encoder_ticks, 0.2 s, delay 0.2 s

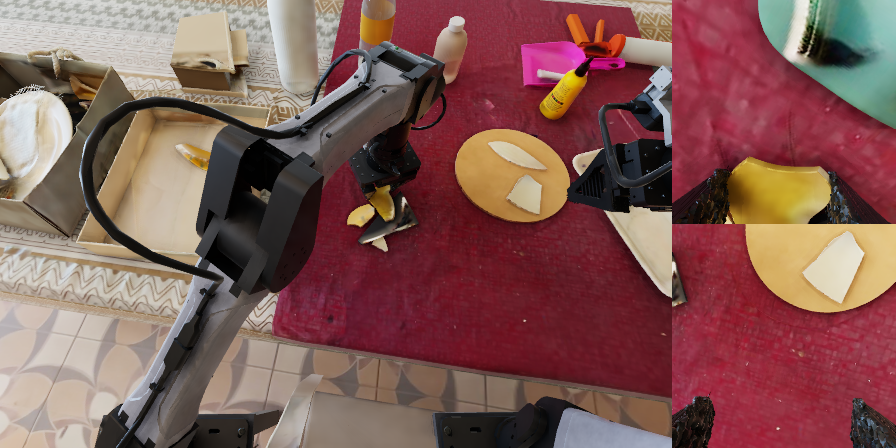R joints -27 83 79 -74 -18 -27, 280 -311 187, 32 19 -93, 6 -98 -17, 67. L joints -37 148 135 -77 1 -57, 396 -68 13, -1 0 -100, 34 -94 0, 47. Camera 61 10 552, 44 0 -90, -1 -100 0
1740,2994,2948,1207,1844,1737,67,1626,3734,3589,1168,2057,1396,47

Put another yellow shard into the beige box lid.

1740,2994,2948,1207,1844,1737,67,1639,3688,3658,1045,2056,1408,43
